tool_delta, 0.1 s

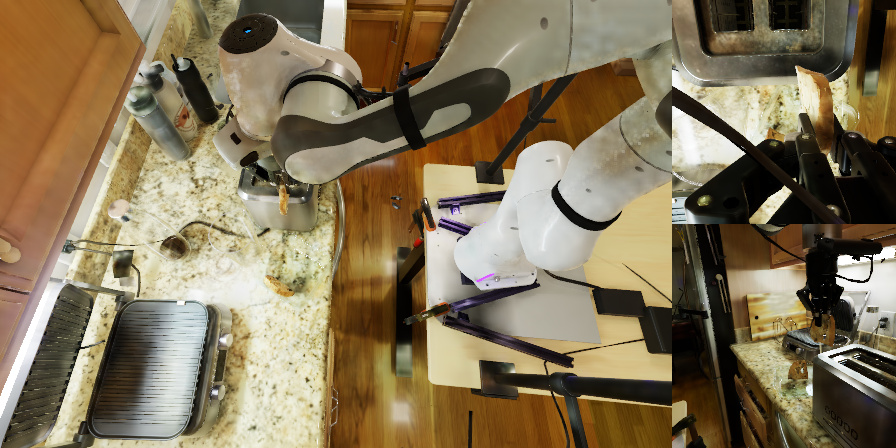R -110 580 344, -3 100 1, 99 3 -12, 14. Camera 859, 0 91 40, 100 0 0

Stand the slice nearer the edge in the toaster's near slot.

R549490502497499498499
